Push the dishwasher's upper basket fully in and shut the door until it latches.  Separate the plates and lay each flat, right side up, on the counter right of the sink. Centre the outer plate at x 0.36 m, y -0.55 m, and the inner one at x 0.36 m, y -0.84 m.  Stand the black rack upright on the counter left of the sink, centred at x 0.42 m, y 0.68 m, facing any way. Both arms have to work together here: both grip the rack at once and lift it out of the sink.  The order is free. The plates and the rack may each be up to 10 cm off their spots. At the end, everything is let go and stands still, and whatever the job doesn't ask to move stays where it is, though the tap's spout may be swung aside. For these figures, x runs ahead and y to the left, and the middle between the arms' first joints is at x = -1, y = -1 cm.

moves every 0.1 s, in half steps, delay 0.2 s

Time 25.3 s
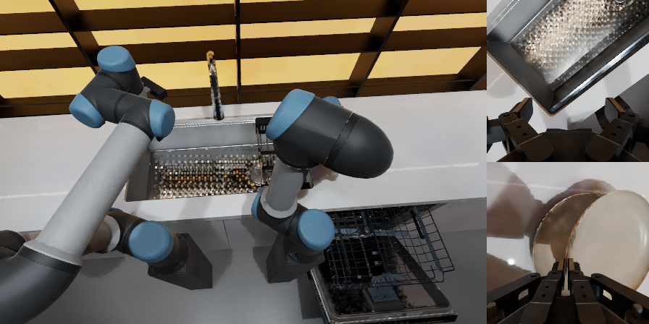C560 R602734402545589504589455507004 L420678378498600499581501441085

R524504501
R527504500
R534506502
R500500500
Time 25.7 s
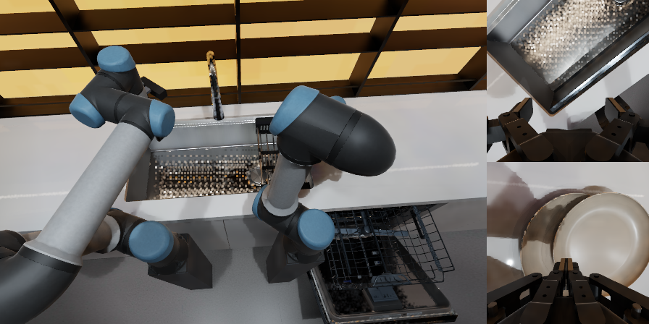C560 R608734402545589504589454507001 L420678378498600499581501441085

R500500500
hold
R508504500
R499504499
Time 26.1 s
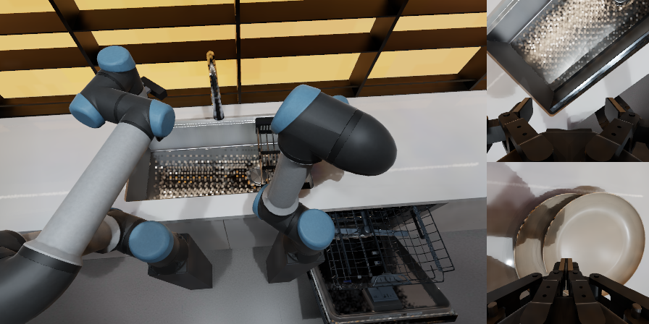C560 R609734403545589504589454507001 L420678378498600499581501441085

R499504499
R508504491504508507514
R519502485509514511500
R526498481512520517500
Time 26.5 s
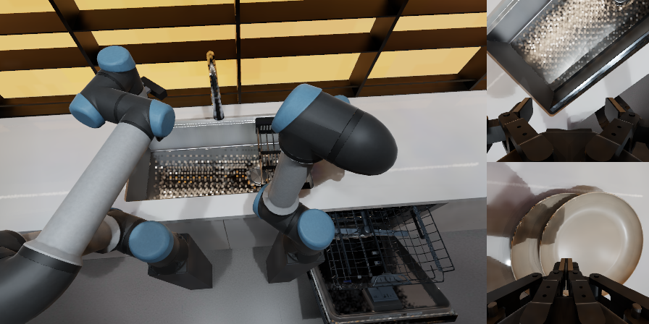C560 R610734403545589504589455506002 L420678378498600499581501441085

R515500487507512510491
R515498487509514511493
R518498487510516512494
R525498479513522518500
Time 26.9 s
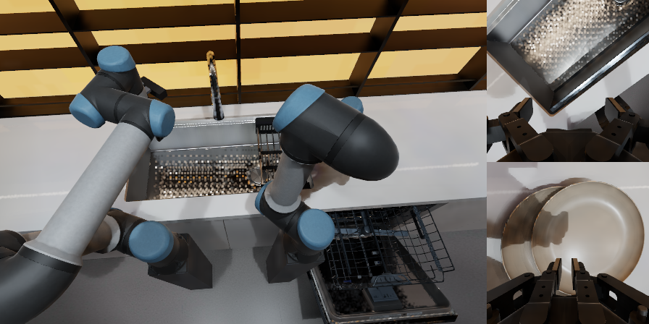C560 R613734400539592506592462495009 L420678378498600499581501441085

R515498487506512511500
R517496488507512510500
R519496488509514511500
R528496482515522516500
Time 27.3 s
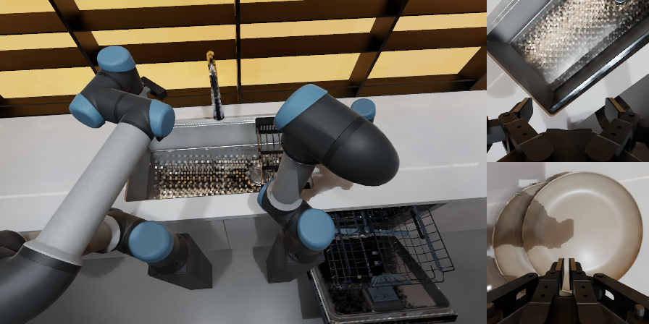C560 R617733398531595508594470484008 L420678378498600499581501441085

R517498488509514511500
R517496488509514511507
R519496488509514511507
R528494482512520517507
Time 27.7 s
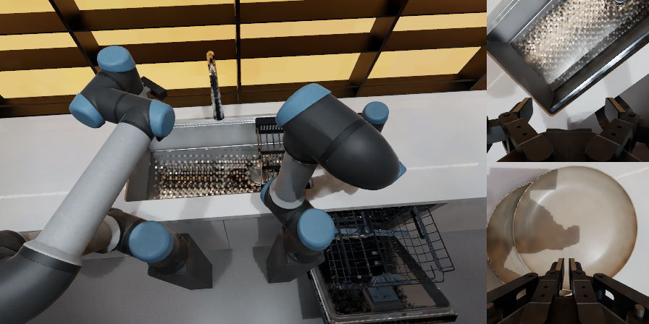C560 R620733395525596511594479472008 L420678378498600499581501441085

R518496489507514510500
R518494489509514511500
R519494488510516512500
R528494482513520518500
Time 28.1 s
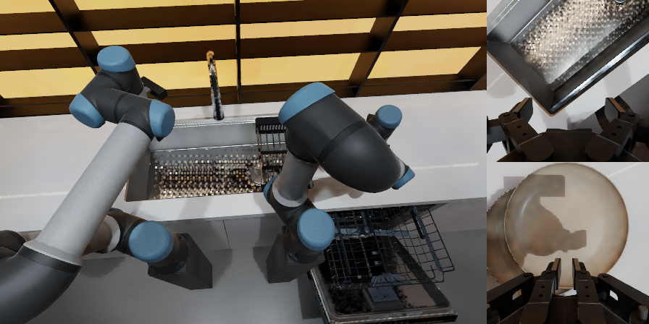C560 R624732393518597514592488462015 L420678378498600499581501441085

R518496489507514510500
R518496489507514510507
R519498488509516511507
R528498482515520516507
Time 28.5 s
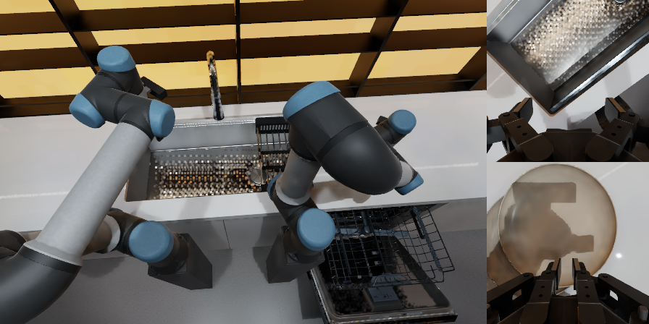C560 R628731391512597519588498453016 L420678378498600499581501441085

R526500484513520515500
R525500485510518515500
R524502486509516514500
R519502488509514511500
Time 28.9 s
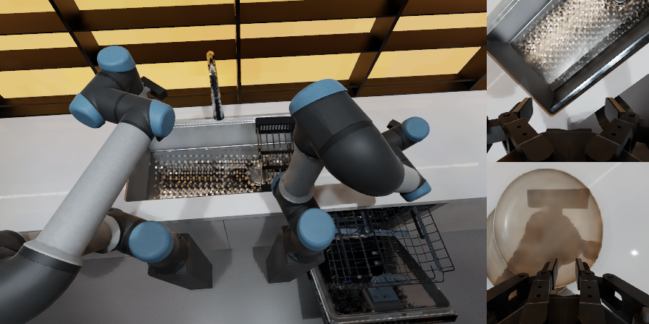C560 R632731388505597525581511443023 L420678378498600499581501441085

R518506489509514511500
R515506490507512510500
R515508490507512510500
R512506490506510508500
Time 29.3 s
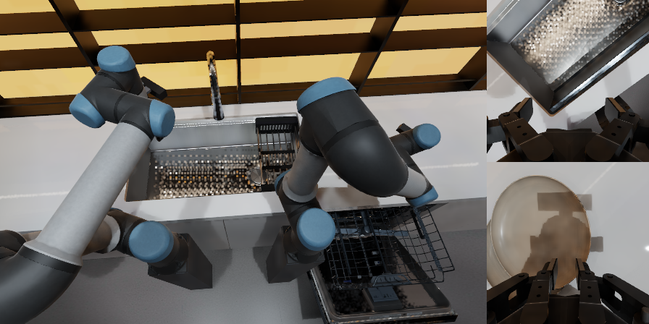C560 R636732386501595531575519437023 L420678378498600499581501441085

R511508491505510510500
R510506493505508510500
R508506494504506507500
R507504496504506504500
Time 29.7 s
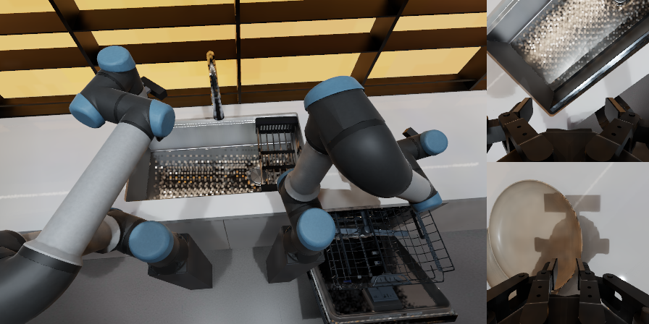C560 R638732384498594534570525433023 L420678378498600499581501441085

R507506496504506504500
R505506494503506506500
R505508494503506506500
R504506496502504504500
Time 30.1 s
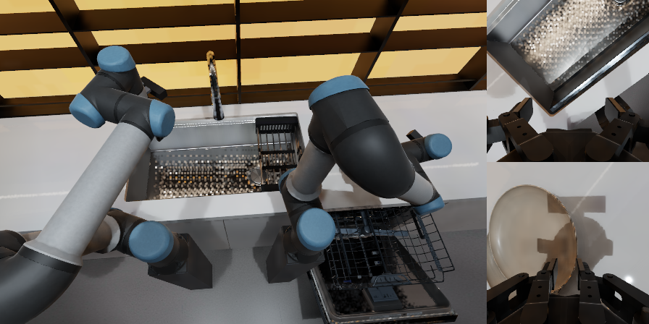C560 R639732384497593536567529432023 L420678378498600499581501441085

R504506496502504504500
R504506496502504504500
R504504496503504506500
R506504497502504504500
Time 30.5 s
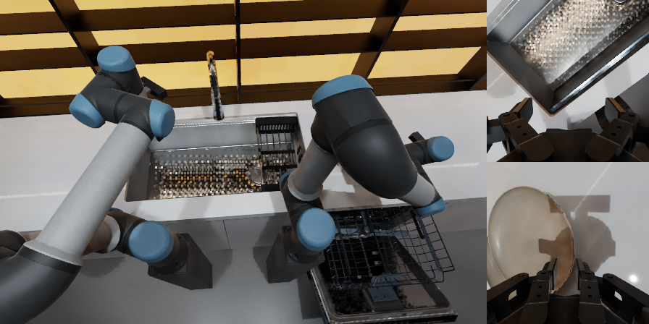C560 R640733383496593537565531431023 L420678378498600499581501441085

R504504496502504504500
R506504497503504503500
R504504496503504503500
R504506496503504503500
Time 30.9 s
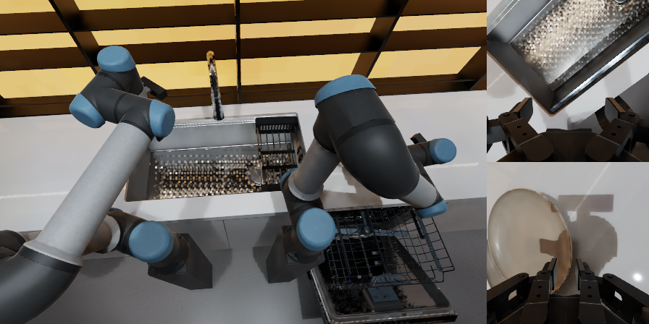C560 R641733382495592539563533430023 L420678378498600499581501441085

R504506496502504504500
R503506497502504504500
R501506496502504504500
R500506497
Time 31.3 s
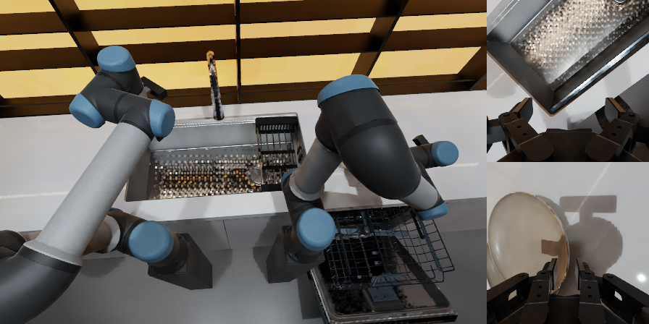C560 R642733382495591540561535429023 L420678378498600499581501441085

R500506497
R497504500
R497504500
R497504500
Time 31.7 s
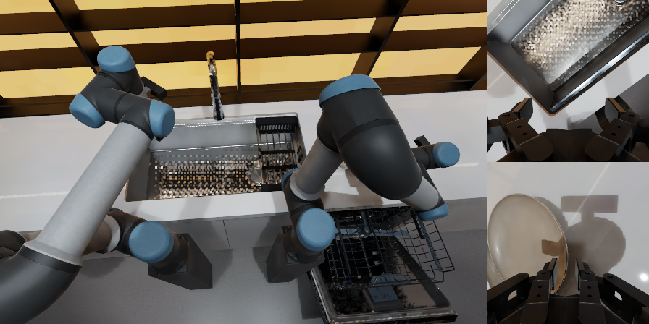C560 R642734382494591541560536428023 L420678378498600499581501441085

R499504499
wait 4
R497508503
R497512506
R499516507501500501500
R499514507
R497514506
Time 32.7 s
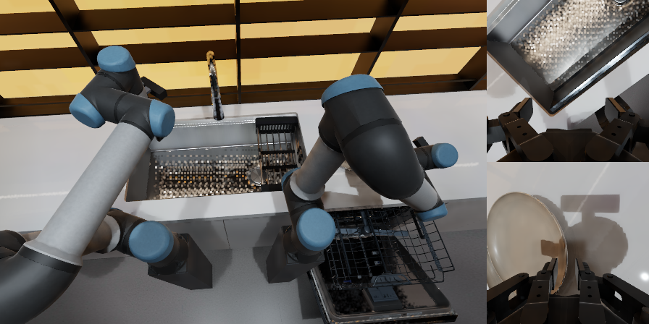C560 R642736382494591541560536428023 L420678378498600499581501441085

R497512506
R497510506501498501500
R497510506
R497508506
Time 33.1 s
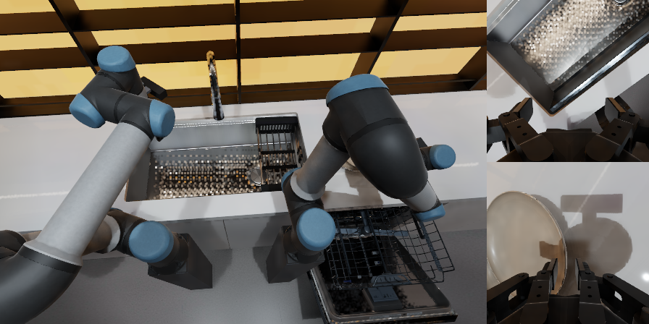C560 R642738383494591542559537428023 L420678378498600499581501441085

R500508506
R499506504
R499506504
R499504504
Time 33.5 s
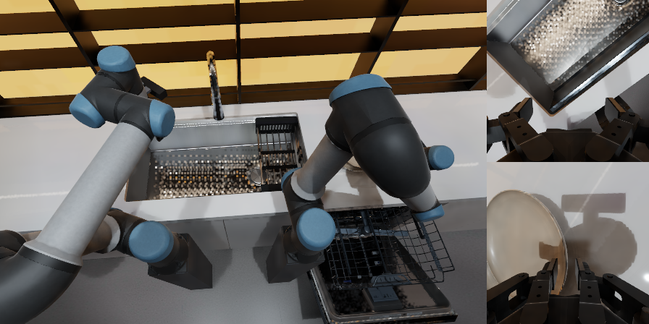C560 R642739384493590542560538429023 L420678378498600499581501441085

R499506504
R499506504
R499506504
R499504504
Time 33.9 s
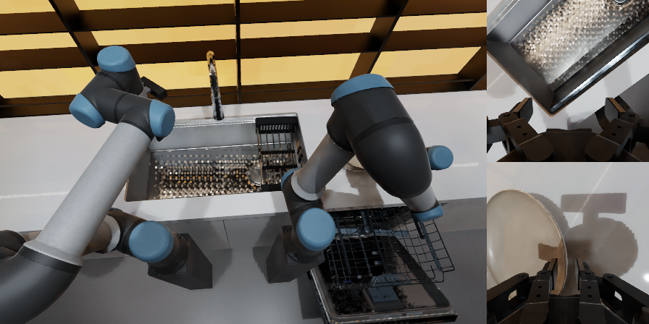C560 R642740384493590542560538429023 L420678378498600499581501441085

R497504503
R496504504501500501500
R497506506
R499506504
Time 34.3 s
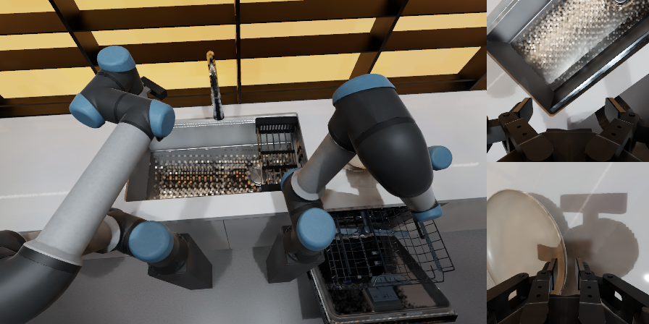C560 R642741385493590542560538429023 L420678378498600499581501441085

R500506503
hold
hold
hold
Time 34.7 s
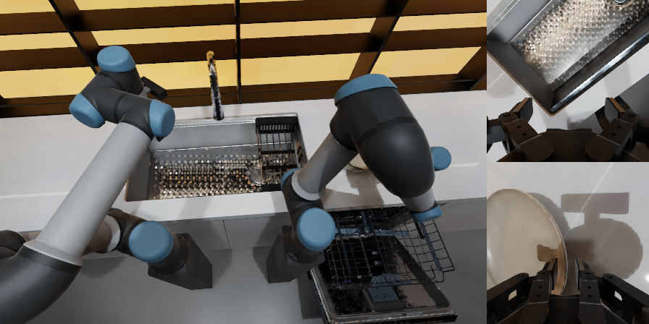C560 R642742385493590543559538429023 L420678378498600499581501441085

hold
R499500501500500500477
R499500501500500500477
R499500501500500500479
R500500500500500500493
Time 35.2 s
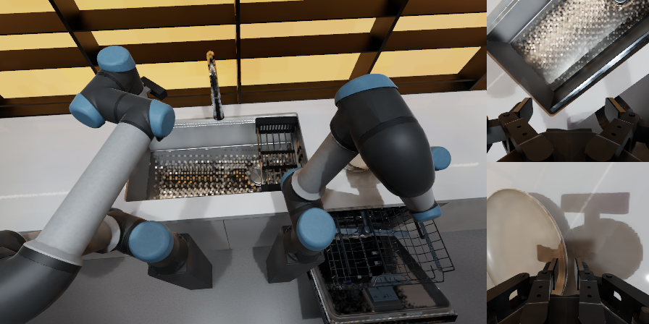C560 R641742385493590543559538429007 L420678378498600499581501441085

R500500500500500500493
R500500500500500500493
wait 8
R500488500
R500476500
R500466500
R503466500
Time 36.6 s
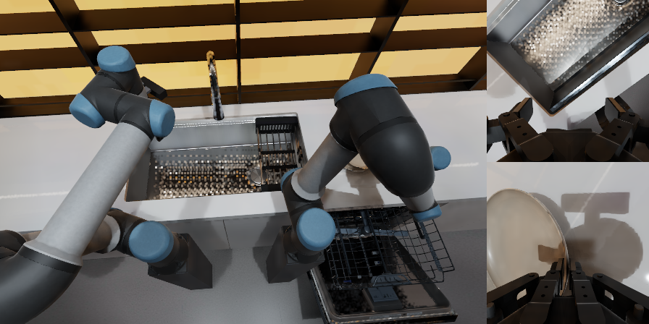C560 R641741385492590543559539429007 L420678378498600499581501441085

R504466501
R506464500
R504462501
R504464501
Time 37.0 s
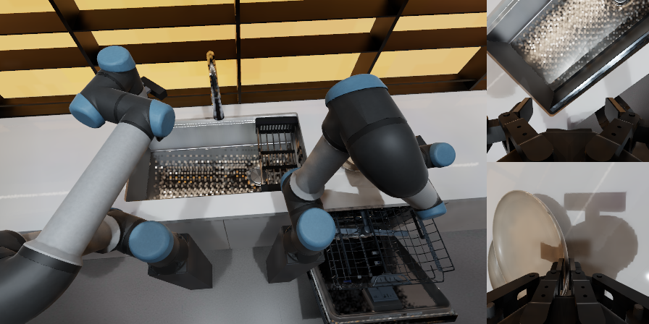C560 R641735385492590542559539429006 L420678378498600499581501441085

R506476500
R506486500
R506492500
R504492501
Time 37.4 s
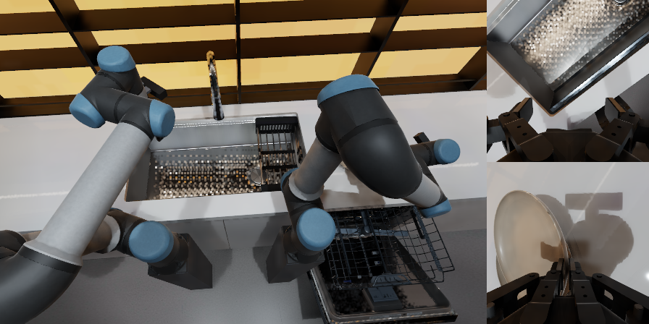C560 R641732385492590542559539429006 L420678378498600499581501441085

R504492501
R503494500
hold
hold
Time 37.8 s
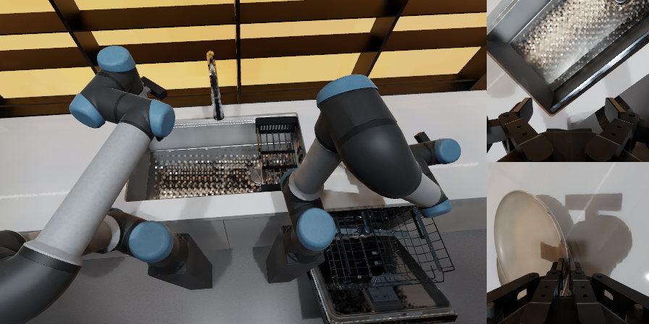C560 R641731385492590543559538429006 L420678378498600499581501441085

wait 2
R513500501503500503494
R524502501503502506494
R533504500503504508494
R531504499503506508494
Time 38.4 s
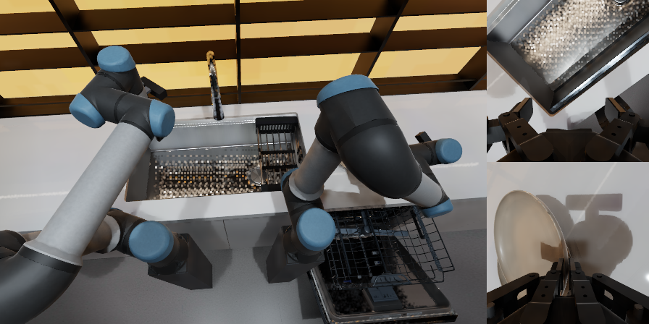C560 R643730385491589544559540430006 L420678378498600499581501441085

R533504500503504508494
R533504500503504508494
R533506500503504508494
R530506500505506510494
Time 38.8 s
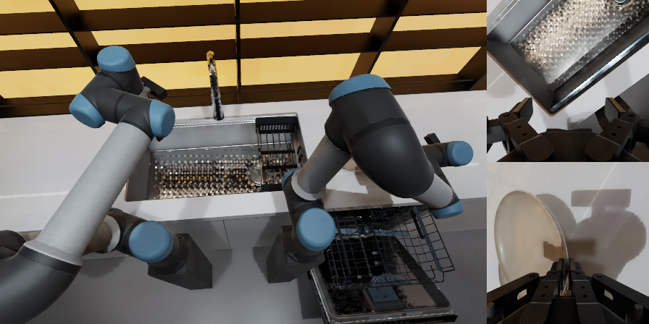C560 R649731386488588545555544429006 L420678378498600499581501441085

R530508500503506508494
R531510499503506508494
R531510499503504506494
R531510499504506507494
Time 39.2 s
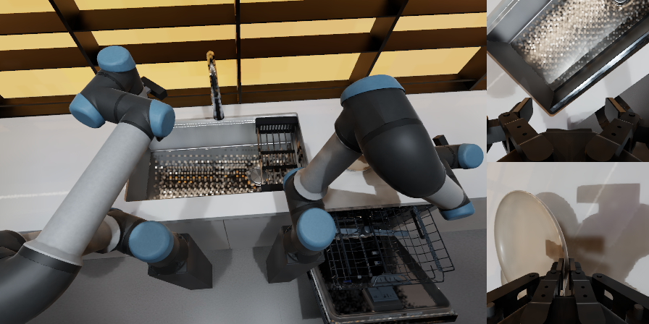C560 R655731386486587548550548428006 L420678378498600499581501441085

R531510499502506507494
R531510499503506508494
R531510499502504507494
R528510499503504508494
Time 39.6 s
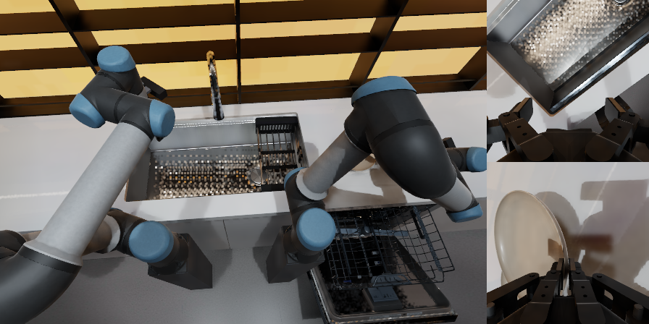C560 R661732386485585550546551427006 L420678378498600499581501441085

R530512498502506507494
R530512498503506506494
R531512499503506506494
R531512499502504507494
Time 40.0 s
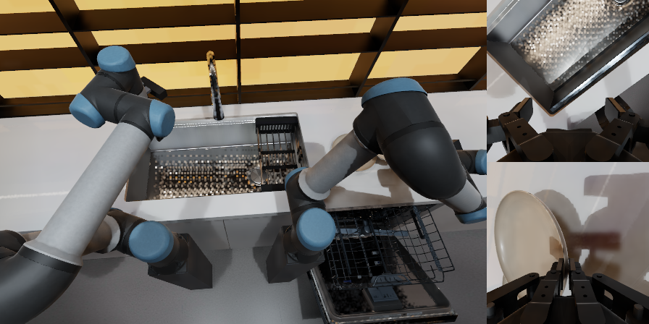C560 R667733385483584552542553427006 L420678378498600499581501441085

R531512499502506507494
R531514499502506507494
R530514500503506506494
R530512500503504506494
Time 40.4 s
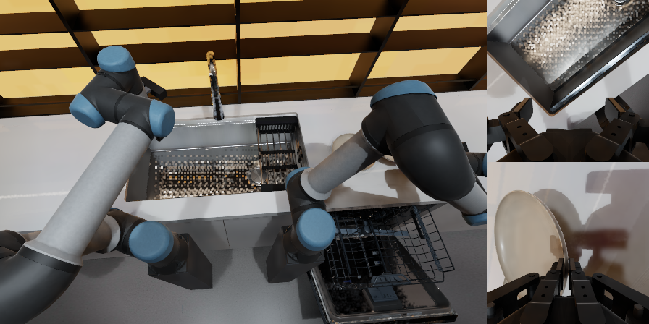C560 R672734385482583553538556426006 L420678378498600499581501441085

R530514500502504504494
R530516500500504506494
R530518500500504506494
R530516500
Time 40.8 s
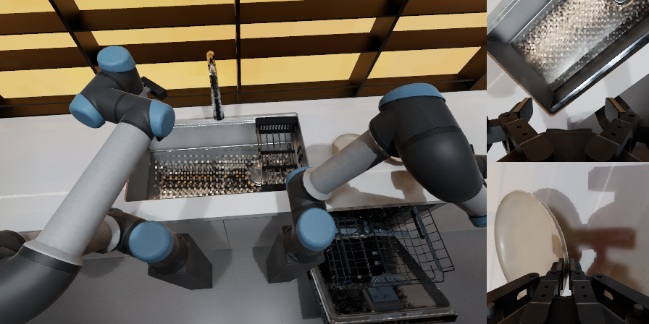C560 R677735385482582554536557426006 L420678378498600499581501441085

R530516500502504504494
R530518500
R530518500502504504494
R527518500
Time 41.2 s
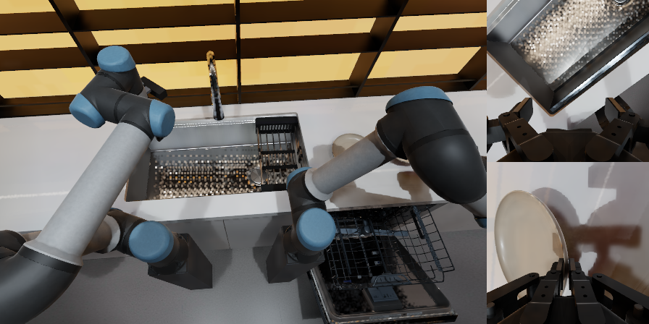C560 R683737386481581555533558426006 L420678378498600499581501441085

R527518500500504506494
R527518500
R527518500
R521518501
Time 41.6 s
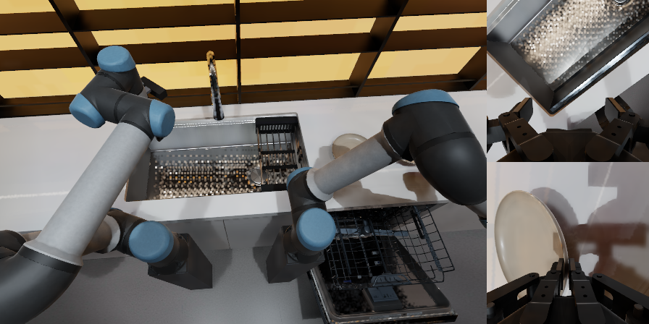C560 R689740386481581556531559425006 L420678378498600499581501441085

R518518501500502503494
R517516499
R517514499
R514514500500502503494
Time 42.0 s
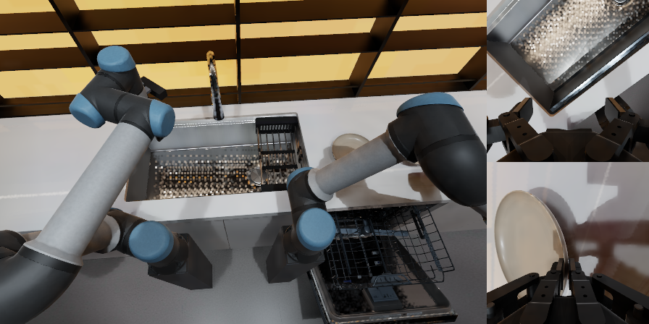C560 R693742386481581556530559425006 L420678378498600499581501441085

R513514501
R511514500
R510512501
R508512500
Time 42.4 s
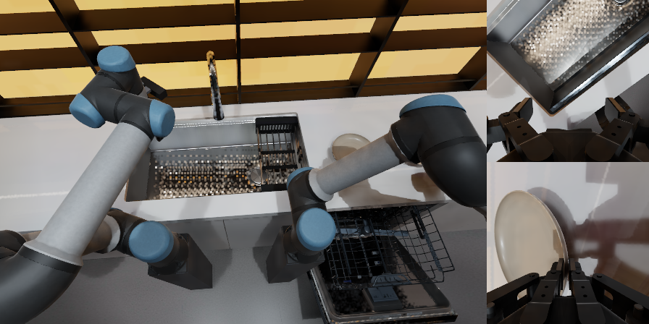C560 R696743386481581556529559425006 L420678378498600499581501441085

R507510501500502503494
R503510500
R503512500
R500514500
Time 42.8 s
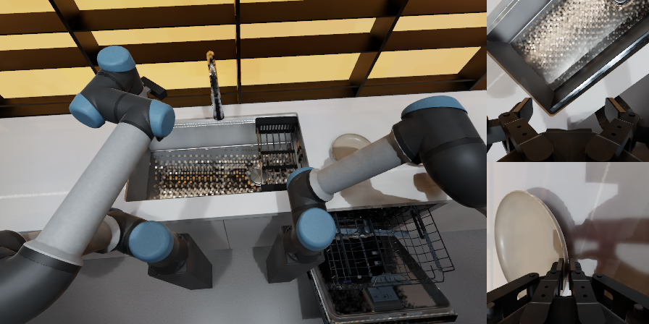C560 R697744386481581556528559424006 L420678378498600499581501441085

R501514501
R500512500
R500514500
R500514500
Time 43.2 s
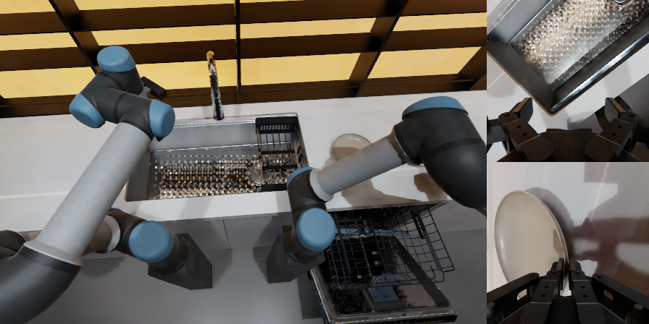C560 R698745386480581556528559424006 L420678378498600499581501441085

R500514500
R500512500
R500512500
R501512501
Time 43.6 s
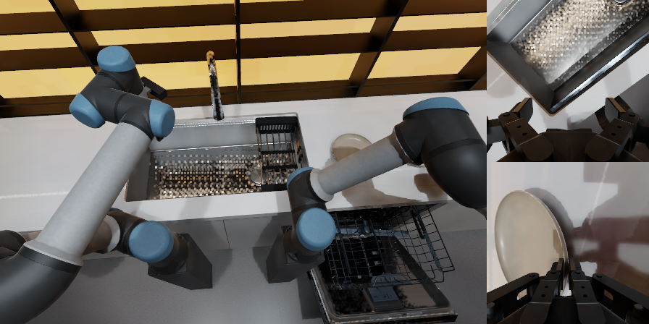C560 R698746386480581556528559424006 L420678378498600499581501441085

R501512501
R503512500
R500512500
R501512501
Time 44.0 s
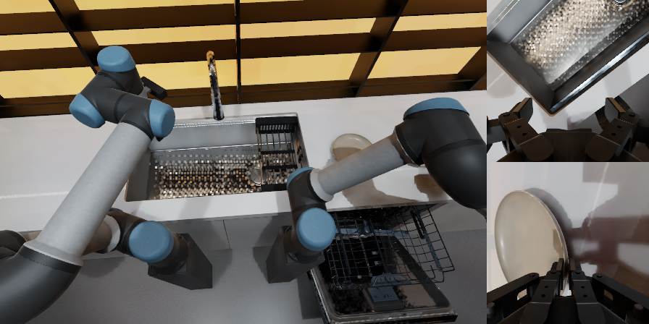C560 R698746386480581556528559424006 L420678378498600499581501441085

R500510500
R499510501
R497508500
R497508500
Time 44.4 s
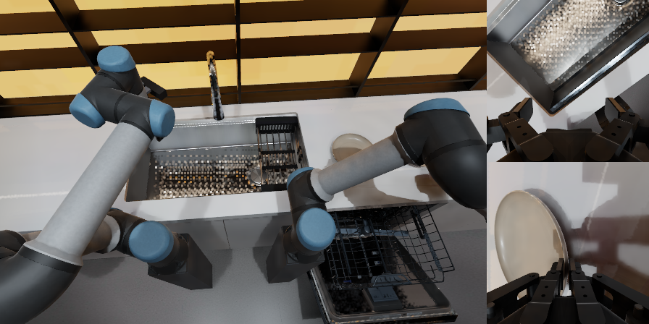C560 R699747386481581556528559424006 L420678378498600499581501441085

R497508500
R497506500
R497504500
hold
hold
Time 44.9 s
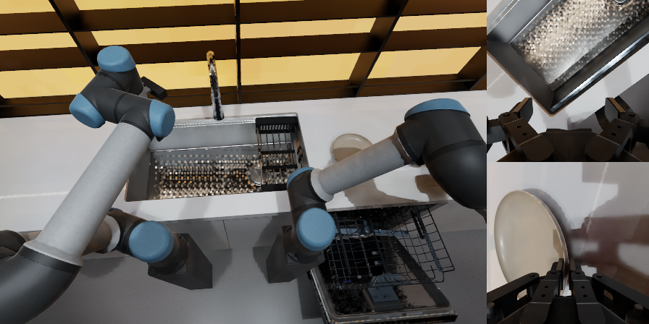C560 R699748386480580556528559424006 L420678378498600499581501441085

R500502500500500500515
R500502500500500500515
R500500500500500500515
R500500500500500500505
hold
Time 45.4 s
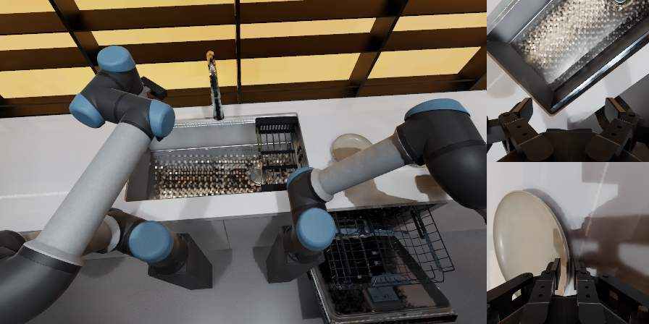C560 R699748386480580556528559424021 L420678378498600499581501441085

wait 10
R505488491500496497500
R517454467497484489500
R530412438492468479500
R534382420491458475500
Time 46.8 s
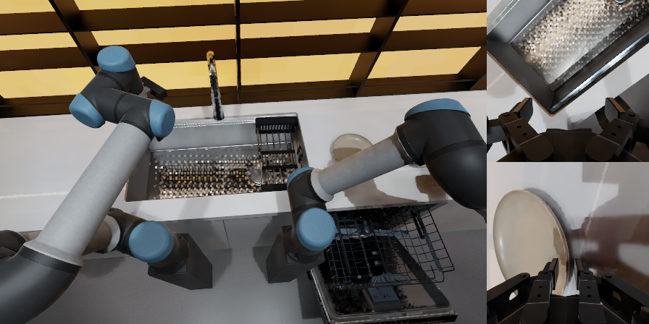C560 R699747385480581555530559425021 L420678378498600499581501441085

R527380421491458478500
R516408441494470483500
R509450470497486492500
R505480491
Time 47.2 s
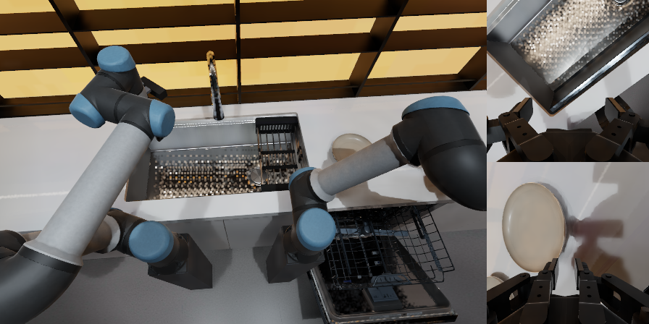C560 R703729372478586546554550432021 L420678378498600499581501441085

R504490498
R504492498
R504492498
R504492498
